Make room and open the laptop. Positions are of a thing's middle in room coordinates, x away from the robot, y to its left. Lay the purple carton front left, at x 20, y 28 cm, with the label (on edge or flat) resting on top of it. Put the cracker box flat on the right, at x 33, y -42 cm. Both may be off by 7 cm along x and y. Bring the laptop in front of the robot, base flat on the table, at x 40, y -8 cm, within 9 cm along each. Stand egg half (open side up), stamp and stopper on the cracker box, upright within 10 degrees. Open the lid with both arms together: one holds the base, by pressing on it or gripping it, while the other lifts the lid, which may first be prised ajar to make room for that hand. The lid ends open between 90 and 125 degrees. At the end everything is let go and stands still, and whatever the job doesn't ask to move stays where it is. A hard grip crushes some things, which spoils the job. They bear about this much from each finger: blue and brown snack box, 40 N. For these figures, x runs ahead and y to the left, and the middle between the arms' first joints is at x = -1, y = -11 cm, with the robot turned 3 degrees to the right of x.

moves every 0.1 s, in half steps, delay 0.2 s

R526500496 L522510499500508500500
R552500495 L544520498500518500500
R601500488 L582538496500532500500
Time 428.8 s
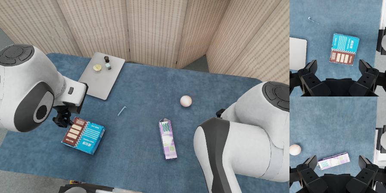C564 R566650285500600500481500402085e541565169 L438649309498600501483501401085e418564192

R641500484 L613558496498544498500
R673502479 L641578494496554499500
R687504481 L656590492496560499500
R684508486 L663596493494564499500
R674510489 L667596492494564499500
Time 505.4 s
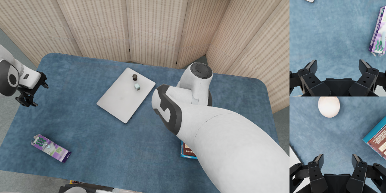C564 R538690331493600502553506415058e537562232 L386674338500600500471500404085e415557236

R390522661497470490500
R384524662497470492500
R378530663497470492500
R372536662497470492500
R366542663497468492500
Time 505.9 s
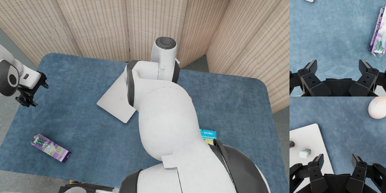C564 R520689354497600501565503424058e520573246 L386674338500600500471500404085e415557236

R372562652497470492495
R379580641497472494495
R408602604497478494500
R434616572495484495500
R457602540495490497500
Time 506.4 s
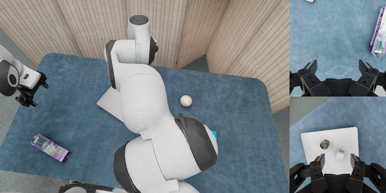C564 R497689382498600501576502436053e513594265 L386674338500600500471500404085e415557236

R469578521495492497500
R471552508498494498500
R472536502
R471532498
R473534496
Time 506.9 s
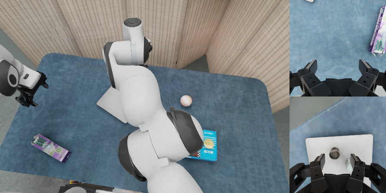C564 R494698389500600501579501439053e512608273 L386674338500600500471500404085e415557236

R477536495
R486532498
R492522501
R496508503
R500496502
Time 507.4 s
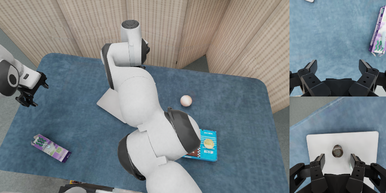C564 R490702389499600499580500440053e512610273 L386674338500600500471500404085e415557236

R504488501
R506488499
R506492497
R501496494
R501498492
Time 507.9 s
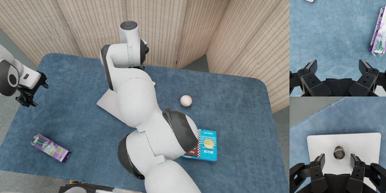C564 R490703390500600500580500440053e511612274 L386674338500600500471500404085e415557236

R499498492
R501498492
R501498494
R501498494
R501500494
R501500494
R501502496
R499522496
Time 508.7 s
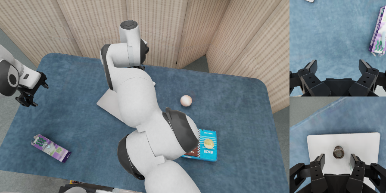C564 R490702389500600500580500440053e511612274 L386674338500600500471500404085e415557236

R500544498
R498558500
R499566506
R500564512
R499562518
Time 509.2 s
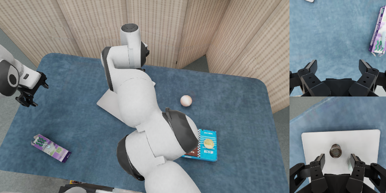C564 R490706387500600498580499440053e511612273 L386674338500600500471500404085e415557236

R499546520
R499532522
R499520524504500501460
R499514524504500501460
R497512525504500501460
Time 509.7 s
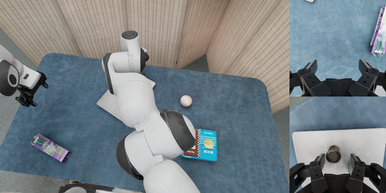C564 R490714385501600497580498440051e510614274 L386674338500600500471500404085e415557236

R497512525504500501464
R499514520504500501473
R498512516502500502473
R499488510502500500474
R499462504
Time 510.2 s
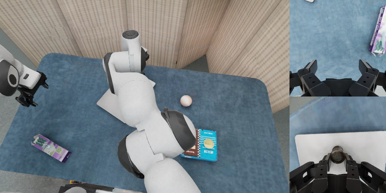C564 R490714388500600499580500440026e511615275 L386674338500600500471500404085e415557236

R500442498
R499422494
R503430490
R508442483495502497490
R511458478493502497490
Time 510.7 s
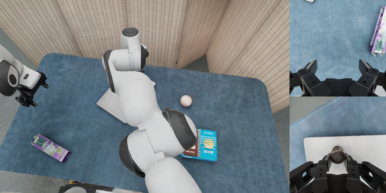C564 R489710391498600502581502441026e512616275 L386674338500600500471500404085e415557236

R513472478493502495490
R513476478493502495490
R513476478493502495490
R511476480495502495490
R508480485
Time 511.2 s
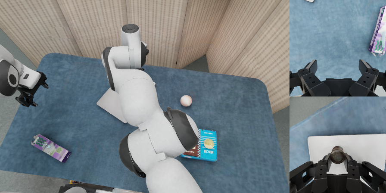C564 R489707391498600501581502441026e512614275 L386674338500600500471500404085e415557236

R506488487
R505498489
R501506490
R497508492
R495506497
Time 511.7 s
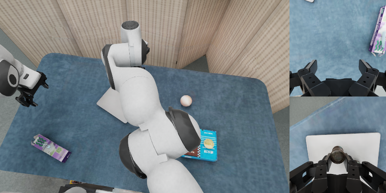C564 R491703389499600499580500440026e512612274 L386674338500600500471500404085e415557236

R496502503
R499498506
R501496508
R503498508
R503500506
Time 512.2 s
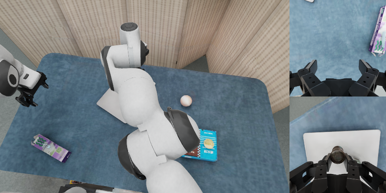C564 R490704388500600498580499440026e512611274 L386674338500600500471500404085e415557236

hold
hold
hold
hold
R501476496
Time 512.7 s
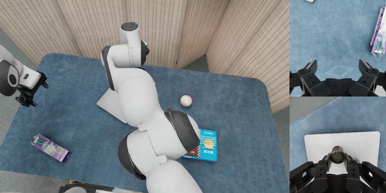C564 R490704388500600499580499440026e512610273 L386674338500600500471500404085e415557236

R507452489
R528432456
R549418420
R575434376
R591454342
R600478320497496505490
R604492307497496505490
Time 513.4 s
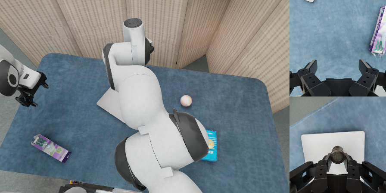C564 R498694382502600501579499439026e513597266 L386674338500600500471500404085e415557236

R602498308497496505490
R600496312497496505490
R598490320499496506490
R596486327501496506490
R595484333501496508490
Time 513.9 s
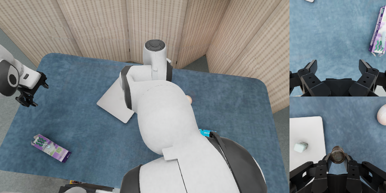C564 R518693351503600499579497438026e522573247 L386674338500600500471500404085e415557236

R592482335503496508490
R590480340503500508490
R587478342505502509490
R587476346505502509490
R592474350506504511490
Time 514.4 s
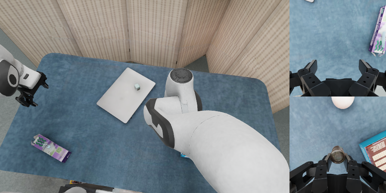C564 R538694320504600497581495441026e542560228 L386674338500600500471500404085e415557236

R593480359508504511490
R594486367507506509490
R573510403507506507490
R553530436507506505490
R533538475507506503490
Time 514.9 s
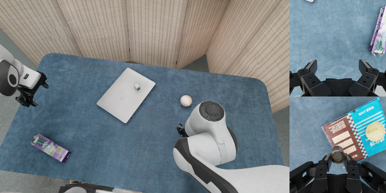C564 R554696291501600497582497442026e565558205 L386674338500600500471500404085e415557236

R528540500
R531538516
R536540523499502492490
R536530525499502492490
R534520525497502492490
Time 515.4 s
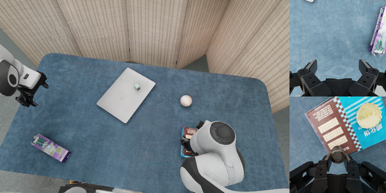C564 R556702283496600501580503440026e568559199 L386674338500600500471500404085e415557236

R532510526497502494490
R530502528
R529498530
R529496530
R526498529
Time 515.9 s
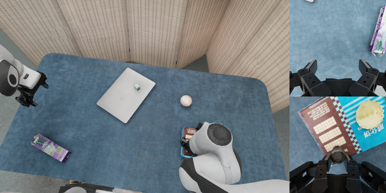C564 R556706282498600500581502441026e565558205 L386674338500600500471500404085e415557236

R521500521
R512502510
R504504501
R499502496
R497500494
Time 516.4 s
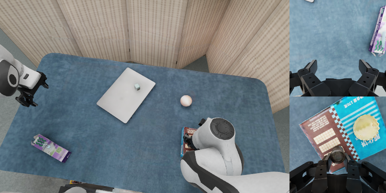C564 R560705286499600500580500440026e564558208 L386674338500600500471500404085e415557236

R495496497
R495496497
R495496497
R495496497
R495496497
R495496497
R495496497
R495496497502500502518
R495496497502500502518
R495496497502500502518
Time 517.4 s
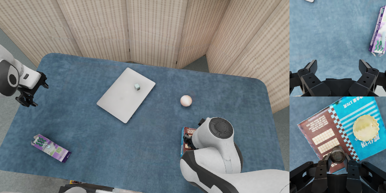C564 R560706286500600499580499440026e563558209 L386674338500600500471500404085e415557236

R497496496500500500511
R499474496
R502452498
R488430518500504498500
R476416544502506500500
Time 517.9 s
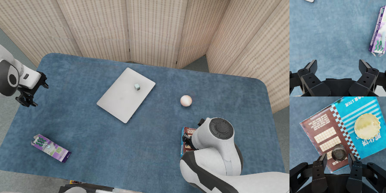C564 R559705286499600500580500440044e564558207 L386674338500600500471500404085e415557236

R448432586502512498500
R426458618500516498500
R405486639497516494500
R398508652492516489500
R402524662492516485505
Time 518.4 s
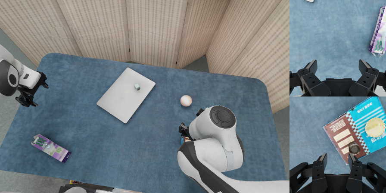C564 R551691295494600503576507436044e566559201 L386674338500600500471500404085e415557236

R407532669491518481505
R409534671493518481506
R407534671493516481500
R403532669494516485500
R399530668494518487500
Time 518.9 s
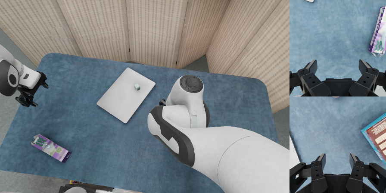C564 R530689320493600502568506427050e548559223 L386674338500600500471500404085e415557236

R396530666494518489500
R396530666494518489500
R396534666495518491500
R395538667495518491500
R405558653495516493505
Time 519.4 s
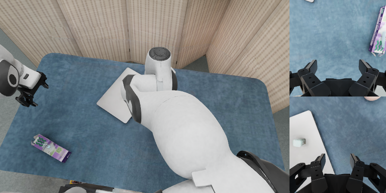C564 R511689346496600502560504420051e527568242 L386674338500600500471500404085e415557236

R411576640495516493505
R436594604495510493500
R456604573495508495500
R474588542495504495500
R483566525495502497500
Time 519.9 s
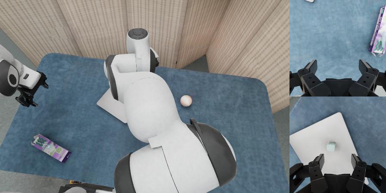C564 R497693369498600502553503415056e516584257 L386674338500600500471500404085e415557236

R486542514
R485528510
R487526508
R486528504
R489530506
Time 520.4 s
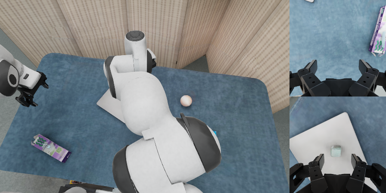C564 R496699372499600501552502415056e513590262 L386674338500600500471500404085e415557236

R493528505
R497520507
R501508506
R501498504
R502490500
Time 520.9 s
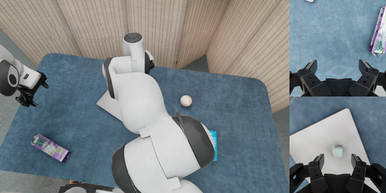C564 R494703372499600500552500415056e512593264 L386674338500600500471500404085e415557236

R502490498
R501492494
R501494492
R501494492
R501494492
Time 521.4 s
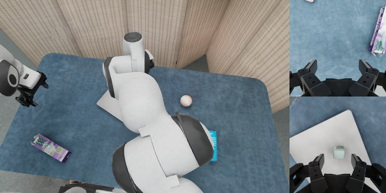C564 R494703374500600500552500414056e512594265 L386674338500600500471500404085e415557236

R501496492
R501498492
R501500492
R501502492
R501502494
R499502496
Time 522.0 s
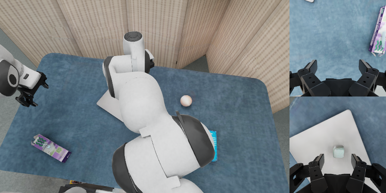C564 R494702374499600500552500414056e512594264 L386674338500600500471500404085e415557236

hold
hold
hold
hold
hold
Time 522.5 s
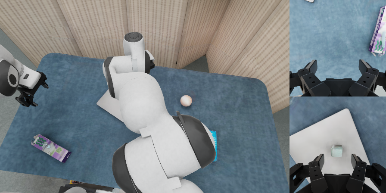C564 R494702372499600499552500414056e513593264 L386674338500600500471500404085e415557236

R499520504
R499542504502502498500
R499558504
R499568506
R501570510
R502568514
R500550516
R500532516
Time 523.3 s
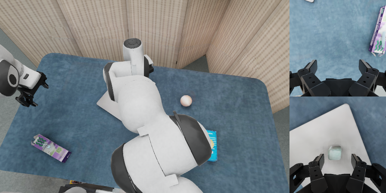C564 R494710371500600499552499415056e512595265 L386674338500600500471500404085e415557236

R501520518500504502460
R501512518501504504460
R501512518503504504460
R501512518502502502461
R500512516500502502473
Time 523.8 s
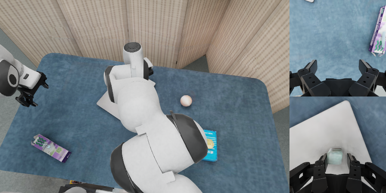C564 R494714370501600499552499414033e511597266 L386674338500600500471500404085e415557236

R498512514500502500473
R498512514500502500473
R498512514
R498488512
R499464508
